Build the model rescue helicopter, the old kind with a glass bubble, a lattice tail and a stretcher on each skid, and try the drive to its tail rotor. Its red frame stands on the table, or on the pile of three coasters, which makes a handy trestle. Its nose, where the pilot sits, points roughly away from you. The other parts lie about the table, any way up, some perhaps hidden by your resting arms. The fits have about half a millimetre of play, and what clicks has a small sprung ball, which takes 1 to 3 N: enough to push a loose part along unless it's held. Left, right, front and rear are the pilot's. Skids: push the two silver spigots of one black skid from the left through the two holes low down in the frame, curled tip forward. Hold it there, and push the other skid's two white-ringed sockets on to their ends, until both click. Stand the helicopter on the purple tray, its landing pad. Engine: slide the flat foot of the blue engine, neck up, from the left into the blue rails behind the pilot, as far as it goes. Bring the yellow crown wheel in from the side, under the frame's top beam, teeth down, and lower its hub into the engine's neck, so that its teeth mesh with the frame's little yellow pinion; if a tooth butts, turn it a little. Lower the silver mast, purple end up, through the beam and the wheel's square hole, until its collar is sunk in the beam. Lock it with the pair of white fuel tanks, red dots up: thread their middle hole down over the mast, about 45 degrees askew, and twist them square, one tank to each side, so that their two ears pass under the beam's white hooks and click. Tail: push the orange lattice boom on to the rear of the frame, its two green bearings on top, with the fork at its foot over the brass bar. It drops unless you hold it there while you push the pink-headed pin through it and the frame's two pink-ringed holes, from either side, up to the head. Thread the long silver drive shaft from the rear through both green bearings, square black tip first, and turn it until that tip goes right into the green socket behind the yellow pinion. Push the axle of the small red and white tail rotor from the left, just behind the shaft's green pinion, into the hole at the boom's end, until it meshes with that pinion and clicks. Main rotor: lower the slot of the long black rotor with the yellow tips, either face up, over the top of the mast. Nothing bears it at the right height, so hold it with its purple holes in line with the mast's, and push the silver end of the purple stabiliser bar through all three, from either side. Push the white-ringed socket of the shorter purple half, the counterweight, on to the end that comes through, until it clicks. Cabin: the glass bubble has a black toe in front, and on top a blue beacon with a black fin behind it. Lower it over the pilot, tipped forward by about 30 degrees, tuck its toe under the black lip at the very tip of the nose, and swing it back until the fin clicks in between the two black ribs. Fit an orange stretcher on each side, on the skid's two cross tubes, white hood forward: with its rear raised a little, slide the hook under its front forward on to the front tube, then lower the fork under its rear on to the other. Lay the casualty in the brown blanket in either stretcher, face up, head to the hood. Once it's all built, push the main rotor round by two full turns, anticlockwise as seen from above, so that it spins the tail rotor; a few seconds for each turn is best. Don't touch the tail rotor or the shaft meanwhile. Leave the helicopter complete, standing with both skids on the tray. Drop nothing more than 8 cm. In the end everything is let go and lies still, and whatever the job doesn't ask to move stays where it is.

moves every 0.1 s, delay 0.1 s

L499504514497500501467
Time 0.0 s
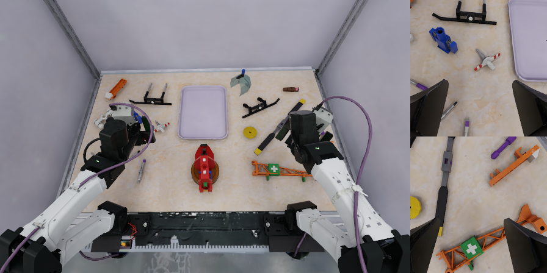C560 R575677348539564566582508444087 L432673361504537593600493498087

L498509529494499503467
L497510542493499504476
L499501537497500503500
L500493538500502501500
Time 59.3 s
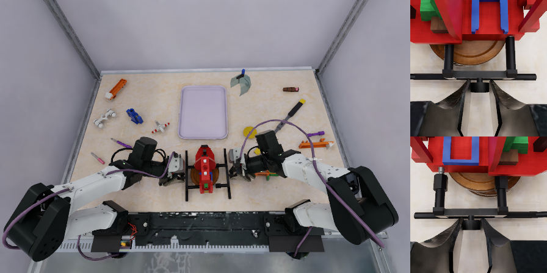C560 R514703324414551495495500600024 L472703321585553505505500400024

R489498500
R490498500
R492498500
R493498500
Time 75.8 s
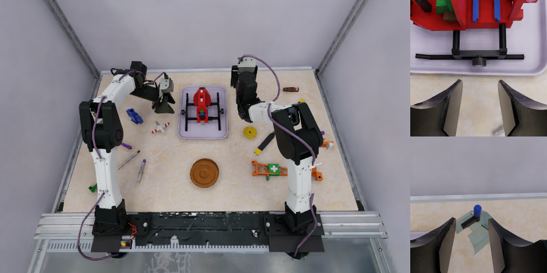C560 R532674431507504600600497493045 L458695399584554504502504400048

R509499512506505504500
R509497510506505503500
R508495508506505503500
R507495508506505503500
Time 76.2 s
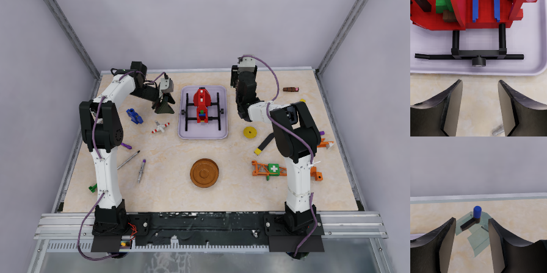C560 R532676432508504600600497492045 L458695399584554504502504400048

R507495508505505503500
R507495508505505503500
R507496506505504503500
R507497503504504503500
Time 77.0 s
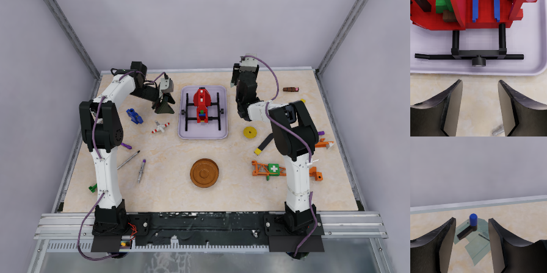C560 R534674434512499599599500488045 L458695399584554504502503400048

hold
R499502499
hold
hold
R499502500
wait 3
R499506502499502500500
R500510504499504500500
R501513507499505500500
R502515507499506500500
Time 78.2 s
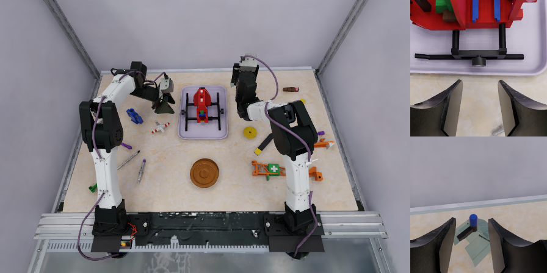C560 R535676435514500599599500486045 L458695399584554504502503400048

R502510506500505500500
R502505505501504500500
R502502506
R501501507
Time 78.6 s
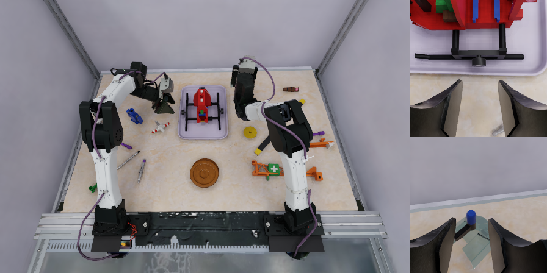C560 R535680437516501599599500484045 L458695399584554504502503400048

R501501507
R502502507
R503502507
R504501507
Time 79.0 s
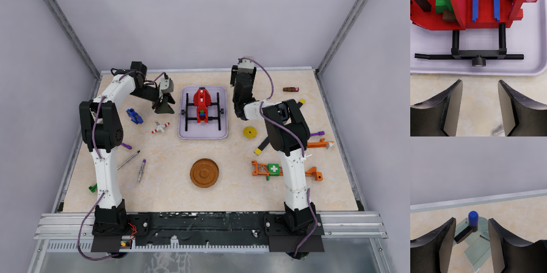C560 R535682439517501599599500483045 L458695399584554504502503400048

R504499505
R503497503
R502495502
R501495502
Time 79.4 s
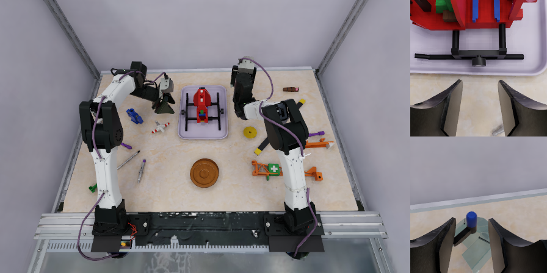C560 R535683440517501598599499483045 L458695399584554504502503400048

R501495502
R501495502
R501496501
R502498501
R502499500
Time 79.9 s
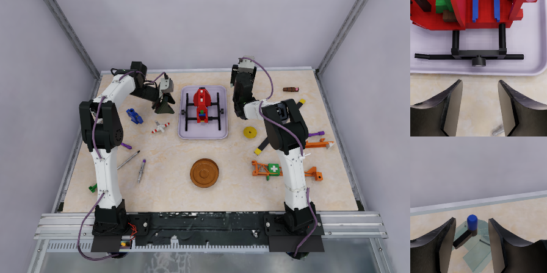C560 R535682441517499598598500483045 L458695399584554504502503400048

hold
hold
hold
hold
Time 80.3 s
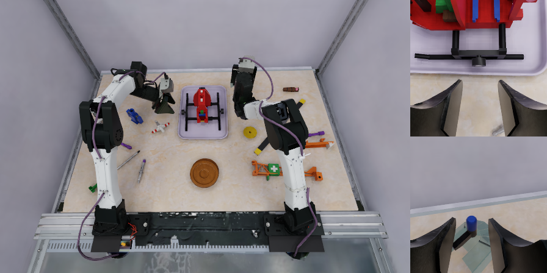C560 R536682441518499598598501482045 L458695399584554504502503400048

hold
R500501500499500500460
R500500500499500500460
R500500500499500500469
R500500500499500500487
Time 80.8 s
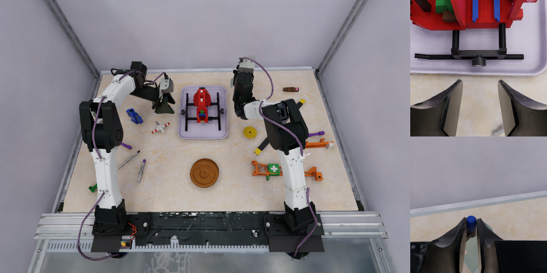C560 R536682441518499598598501482014 L458695399584554504502503400048

R500501500499500500487
R500501500499500500487
hold
hold
hold
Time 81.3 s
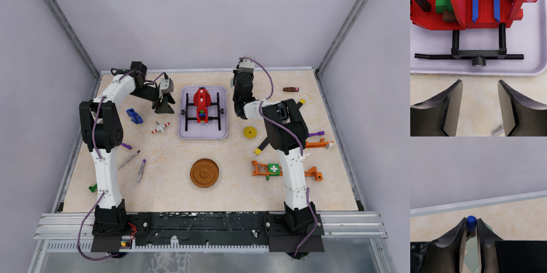C560 R536682441518499598598500482014 L458695399584554504502503400048

hold
R500493499 L508493504499494503500
R500485499 L516486507498488506500
R499473499 L519479511498482506500
R499461499 L523465515502479506500
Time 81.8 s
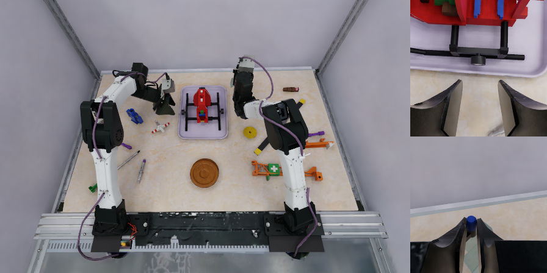C560 R536682441518500598598500482014 L459699398582557505508497400048

R497461502500498501490 L522453520506477503500
R495461506502496501490 L518450525508474501500
R491461512504494503490 L515454526508473497500
R488462515504492503490 L515459525508473495500
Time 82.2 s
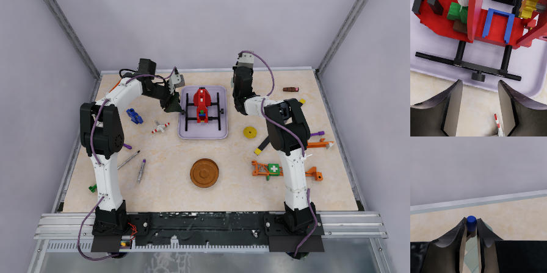C560 R536680442518506598598497482014 L466693400577561519527495404048

R480462520504489504490 L517459525508477494500
R474466523502486504490 L518456526509481494500
R465473526499481504490 L514457523510487495500
R459483527495477504490 L508462518510492496500
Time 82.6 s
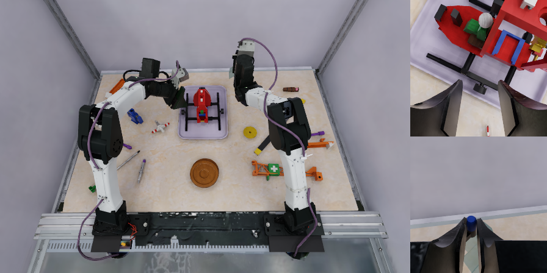C560 R532669448511504599599500489014 L470690404574559533545493411048

R465497519493479503490 L504464514510495498500
R462499513491477503490 L502466512510497498500
R458497508489475504490 L502466511511498499500
R452489504489472506490 L503466511511498499500
